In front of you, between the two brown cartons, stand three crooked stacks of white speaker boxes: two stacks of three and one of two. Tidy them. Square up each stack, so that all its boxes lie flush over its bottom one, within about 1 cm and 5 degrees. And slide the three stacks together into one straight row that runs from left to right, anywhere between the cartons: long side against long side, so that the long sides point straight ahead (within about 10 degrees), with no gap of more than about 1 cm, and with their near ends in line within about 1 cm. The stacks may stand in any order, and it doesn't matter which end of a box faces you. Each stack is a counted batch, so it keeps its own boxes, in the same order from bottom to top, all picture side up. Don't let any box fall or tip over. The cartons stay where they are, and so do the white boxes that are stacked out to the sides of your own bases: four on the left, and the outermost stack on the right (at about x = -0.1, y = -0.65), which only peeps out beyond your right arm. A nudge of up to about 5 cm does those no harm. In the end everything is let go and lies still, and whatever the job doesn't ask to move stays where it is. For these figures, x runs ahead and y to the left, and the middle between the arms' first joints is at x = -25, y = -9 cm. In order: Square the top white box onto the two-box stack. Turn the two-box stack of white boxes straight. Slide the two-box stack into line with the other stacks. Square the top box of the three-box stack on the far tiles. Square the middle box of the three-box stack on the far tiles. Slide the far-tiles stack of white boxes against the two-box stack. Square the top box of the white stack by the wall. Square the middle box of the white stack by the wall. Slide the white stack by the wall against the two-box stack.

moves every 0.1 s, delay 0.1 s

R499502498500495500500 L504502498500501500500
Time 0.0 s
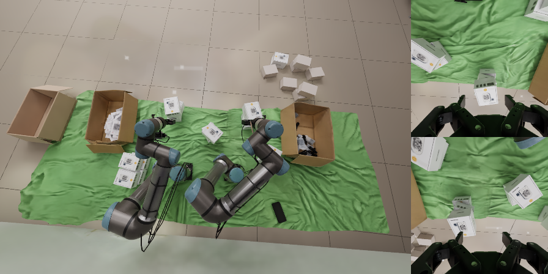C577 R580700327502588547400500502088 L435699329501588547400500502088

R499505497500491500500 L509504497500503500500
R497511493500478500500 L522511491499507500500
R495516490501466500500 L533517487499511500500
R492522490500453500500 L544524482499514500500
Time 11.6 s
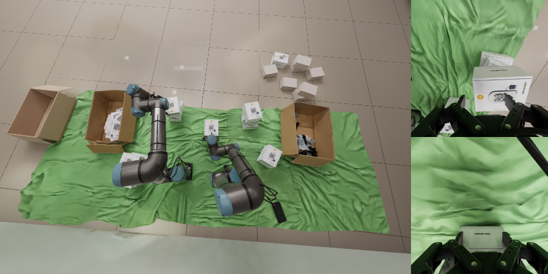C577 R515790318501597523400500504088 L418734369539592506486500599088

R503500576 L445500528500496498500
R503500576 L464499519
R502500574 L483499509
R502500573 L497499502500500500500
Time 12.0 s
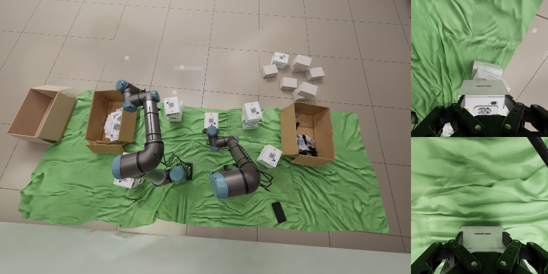C577 R516790335501597523400500504088 L406734376540591507482500598088

R502500568500499500500
R502499564 L503500499
R502499549 L502500498
R501499535
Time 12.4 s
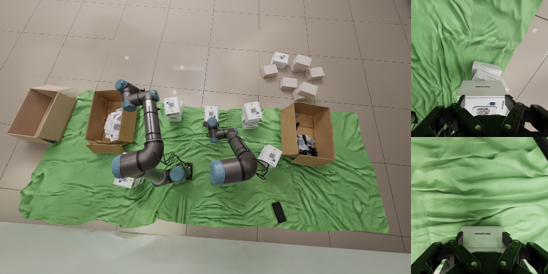C577 R516790351501597523400500503088 L406734376540591507483500599088

R501499518
R501499505
R500500494
R500500487
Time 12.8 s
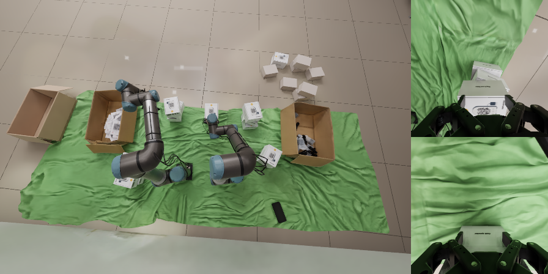C577 R516790355501597523400500503088 L406734376540591507483500599088

R500500482
R500499480
R500499487
R500499495
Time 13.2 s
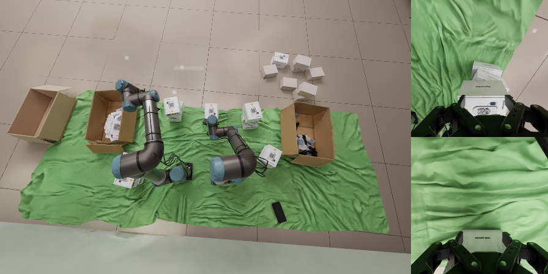C577 R516790351501597523400500503088 L406734375540591507483500599088

hold
hold
hold
hold
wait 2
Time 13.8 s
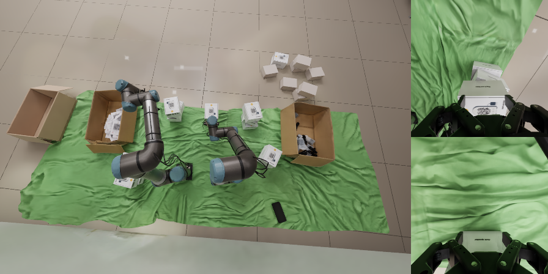C577 R516790351501597523400500503088 L406734375540591507483500599088

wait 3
R501490496 L501500501
R501480492
R501450490
R501423490
R498395493500497500500
